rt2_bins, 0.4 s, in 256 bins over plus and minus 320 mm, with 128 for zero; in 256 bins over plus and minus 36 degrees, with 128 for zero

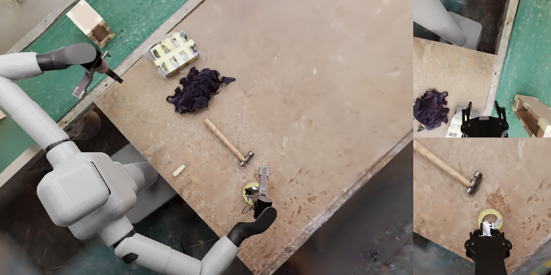R 478 -402 113, 12 11 -99, 67 -74 0, 19. L 271 397 197, 0 0 -100, -33 94 0, 69. Camera 399 -128 1449, 4 4 -100, 80 -60 0

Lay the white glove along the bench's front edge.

0 131 139 128 132 128 140 255 128 128 128 128 128 128 2
